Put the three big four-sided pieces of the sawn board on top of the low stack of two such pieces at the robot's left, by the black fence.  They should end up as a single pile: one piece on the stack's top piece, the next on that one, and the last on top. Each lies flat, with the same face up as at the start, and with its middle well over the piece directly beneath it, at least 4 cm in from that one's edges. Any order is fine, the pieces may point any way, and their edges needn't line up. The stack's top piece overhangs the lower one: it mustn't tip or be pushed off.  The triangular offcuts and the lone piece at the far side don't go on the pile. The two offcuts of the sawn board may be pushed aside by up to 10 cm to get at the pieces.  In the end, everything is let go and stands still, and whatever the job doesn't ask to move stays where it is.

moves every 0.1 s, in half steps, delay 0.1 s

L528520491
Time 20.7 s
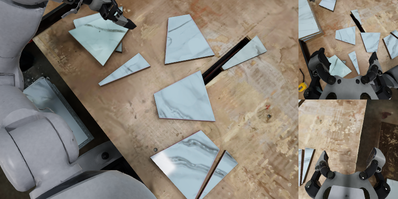C577 R623648193551560561577499436121e544659114 L489613343578560519524501403121e396625292

L554538480500500503500
L582564465497504506494
L599576458496506504495
L603586451490510507493e507444534
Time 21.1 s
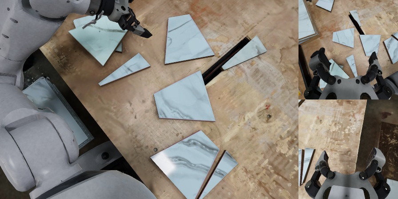C577 R623648193551560561577499436121e544659114 L502621339578560519524500403118e396623294

L602586450488510510495e519424550
L599590450486510515494
L597592449484512518500
L593592450484514523494
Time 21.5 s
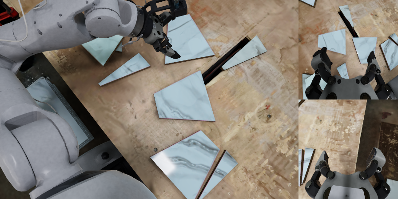C577 R623648193551560561577499436121e544659114 L524637329575565508518492402111e403606303

L589594452487516529500
L586594452493516537494
L587596447499516542500
L591592443504516548495
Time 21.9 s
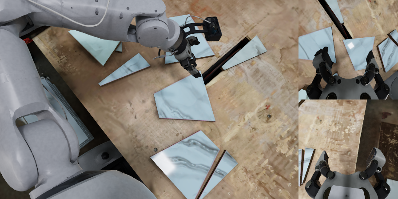C577 R623648193551560561577499436121e544659114 L543654318560580495510486402105e432577314

L591590440510516551500
L586586443516514550495
L579586448517510549500
L557574463512506534500
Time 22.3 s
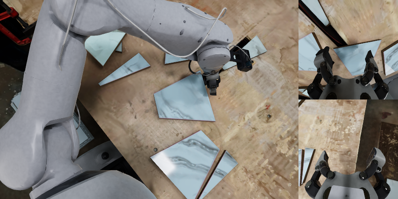C577 R623648193551560561577499436121e544659114 L560671308527596498504496400100e473572308

L533562476509502519500
L511534494505500510500
L504512496
hold
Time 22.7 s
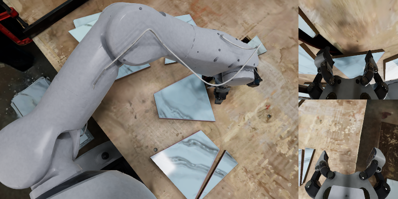C577 R623648193551560561577499436121e544659114 L567681304514599503502502400099e490579300

hold
hold
L499522499
L499544499
L499538499
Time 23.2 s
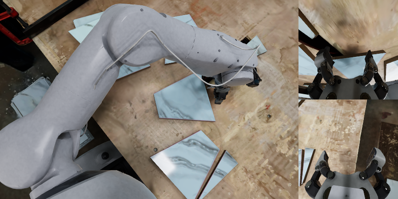C577 R623648193551560561577499436121e544659114 L567684304515599502503502400099e491580301

L499518501
L489504500
L476502497
L465500500500496500500
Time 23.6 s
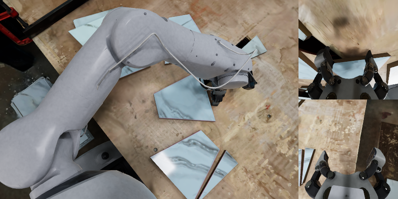C577 R623648193551560561577499436121e544659114 L565687303514599502502502400099e490582301

L463498501500492500500
L448500500499488501500
L435498497499486501500
L419498493500482500500
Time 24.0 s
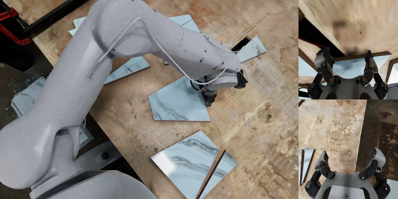C577 R623648193551560561577499436121e544659114 L556687303514599503509502400099e484578305

L412498489500480500500
L407500485499482501500
L409500481499482499500
L410500476499480499500
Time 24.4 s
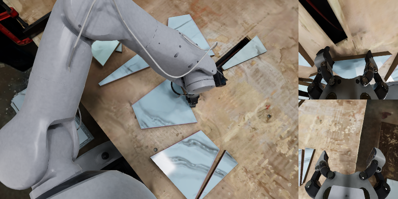C577 R623648193551560561577499436121e544659114 L539687301514599506523502403099e471575310

L410500471499482501500
L414500466499484501500
L414500463497484500500
L415500459497486503500
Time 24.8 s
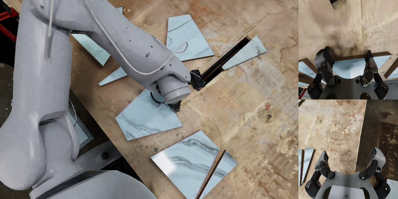C577 R623648193551560561577499436121e544659114 L521687295513599508536503407099e458574314

L418500456496488504500
L426498456496490504500
L429498456496492504500
L448500462496496504500e484490496
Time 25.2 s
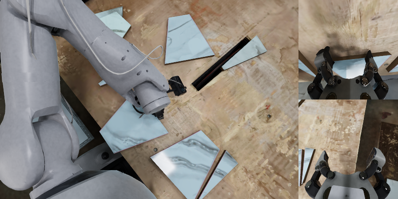C577 R623648193551560561577499436121e544659114 L505687287509599507544502410099e447576316

L462502470e500482494
L483498489
L493498496
L497500500
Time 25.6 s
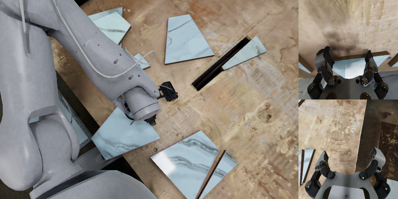C577 R623648193551560561577499436121e544659114 L499687282508600505545501411099e445574315

hold
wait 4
L497474506493508499500
L496450510486516495500
L482442519473530488495
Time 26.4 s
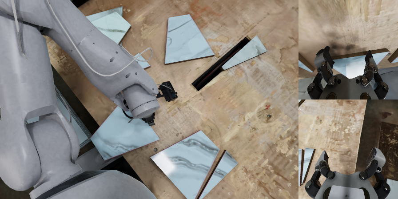C577 R623648193551560561577499436121e544659114 L498684282508600501540497409099e439573314

L465448520458540483495
L448458520451532482493
L442466512446528479495
L426474497447504469493
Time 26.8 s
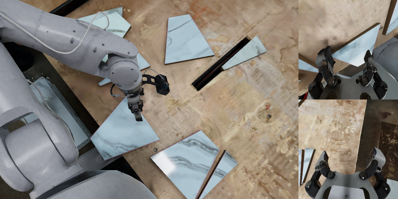C577 R623648193551560561577499436121e544659114 L489675283514593466512464407092e414574308

L408480490448478468495e474404434
L403488481461452469494e472410427
L416498482476436473500
L430500470484436474500
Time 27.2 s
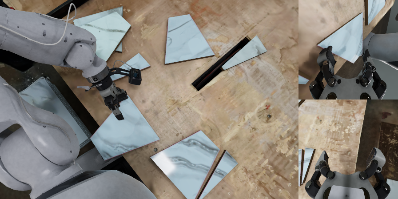C577 R623648193551560561577499436121e544659114 L475672279544571446513435425085e407562296

L438502470489434476500
L445502471493432475500
L448500473496432475500
L448502479501434476493
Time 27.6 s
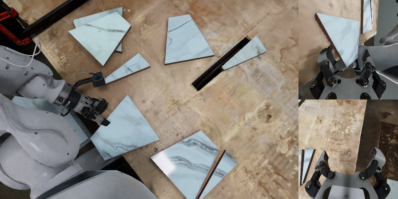C577 R623648193551560561577499436121e544659114 L463672274578556472531427439084e399560287

L451504482503434476493
L449506493505434474491
L448506500503436473494e465602522
L459516465482442484490e472602521
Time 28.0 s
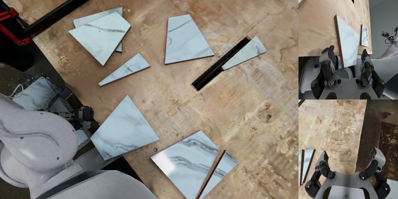C577 R623648193551560561577499436121e544659114 L453672273591539517542422454076e389571283

L472524422459448492493
L484524400454448485492
L492524386455448477495e421552330
L499532384466450469494e433560282
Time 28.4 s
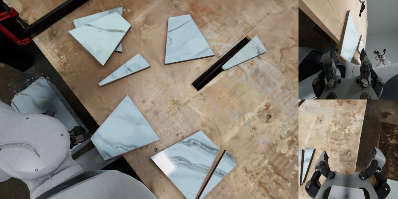C577 R623648193551560561577499436121e544659114 L447676257583538541544411493066e381588275

L502534392479452464500
L512538429491468472500
L520538461498480482500
L512522487501490490500
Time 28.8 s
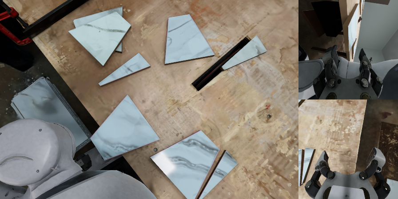C577 R623648193551560561577499436121e544659114 L449682238576527559523404515062e374600241

L504510496
hold
hold
hold
